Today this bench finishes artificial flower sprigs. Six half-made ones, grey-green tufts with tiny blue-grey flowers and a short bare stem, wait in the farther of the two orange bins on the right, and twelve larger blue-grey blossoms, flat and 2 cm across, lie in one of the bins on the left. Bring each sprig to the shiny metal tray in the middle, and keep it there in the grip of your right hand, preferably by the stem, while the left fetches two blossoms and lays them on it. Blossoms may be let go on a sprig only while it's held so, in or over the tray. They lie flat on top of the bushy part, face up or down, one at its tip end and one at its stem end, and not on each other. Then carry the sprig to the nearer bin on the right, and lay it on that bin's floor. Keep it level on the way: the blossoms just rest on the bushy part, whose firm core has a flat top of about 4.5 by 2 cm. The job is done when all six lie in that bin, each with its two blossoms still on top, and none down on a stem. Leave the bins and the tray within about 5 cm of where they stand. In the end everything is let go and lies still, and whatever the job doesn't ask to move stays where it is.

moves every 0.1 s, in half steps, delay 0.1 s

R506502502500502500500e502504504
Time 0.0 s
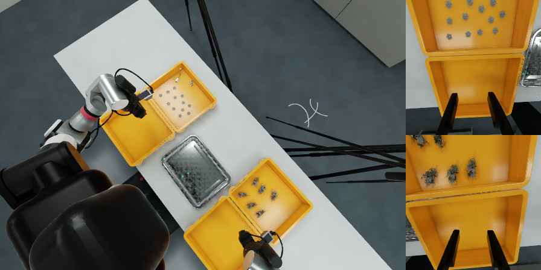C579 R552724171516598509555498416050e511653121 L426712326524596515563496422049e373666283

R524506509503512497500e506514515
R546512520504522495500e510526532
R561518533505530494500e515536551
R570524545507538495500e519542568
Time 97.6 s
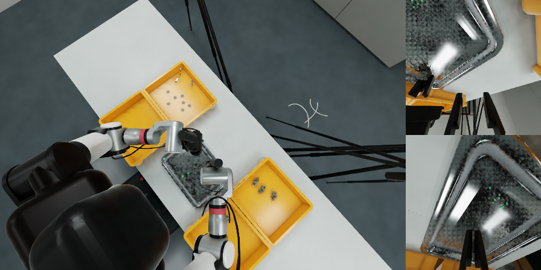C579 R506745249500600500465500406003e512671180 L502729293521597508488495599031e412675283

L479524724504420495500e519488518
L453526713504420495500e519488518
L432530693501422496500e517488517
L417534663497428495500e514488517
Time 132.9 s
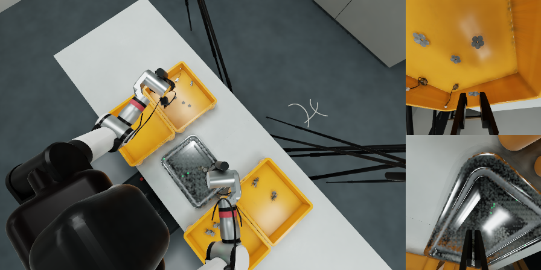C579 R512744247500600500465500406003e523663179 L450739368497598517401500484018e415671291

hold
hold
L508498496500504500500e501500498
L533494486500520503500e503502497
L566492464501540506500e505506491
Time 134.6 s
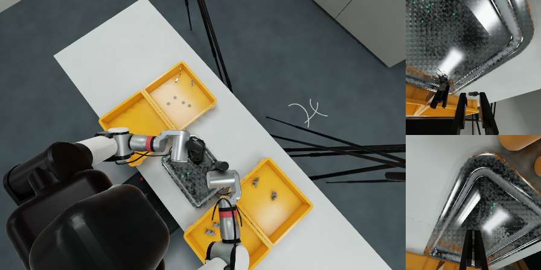C579 R512744247500600500465500406003e523663179 L502732262516599497523499597018e417678277

L485492420497530497500e498504490
L491498470498512499500e498502496
L498500493
hold
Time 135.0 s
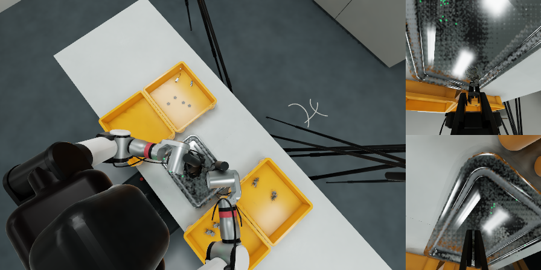C579 R512744247500600500465500406003e523663179 L500731252516598494535500594018e417678275

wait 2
L503512497
L507524498
L508528496
L509526495
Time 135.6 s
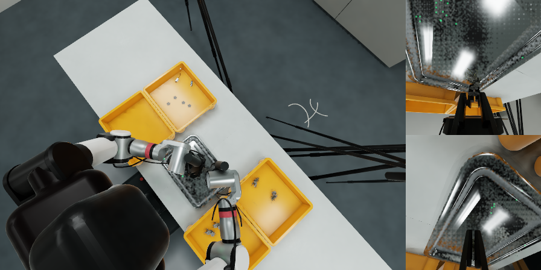C579 R512744247500600500465500406003e523663179 L501734252516598494535500594018e418678275

L509520495e511494515
L505514497e509492520
L502512504
L500506503500500500514
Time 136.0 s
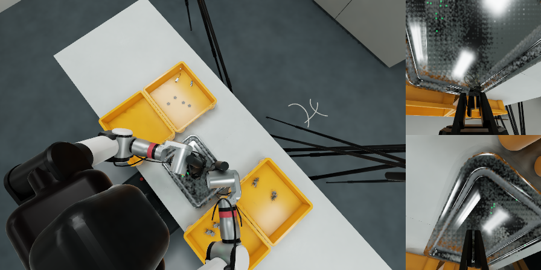C579 R512744247500600500465500406003e523663179 L502738251516598494535500593018e419678276

L502502501500500500507
hold
hold
hold
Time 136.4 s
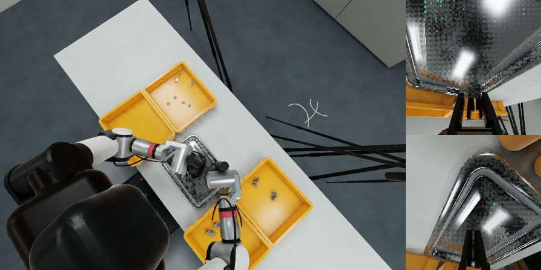C579 R512744247500600500465500406003e523663179 L502738251516599494535500594025e419677276

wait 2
L497482500
L496464502
L493432505500498500507
L489408507500498500507
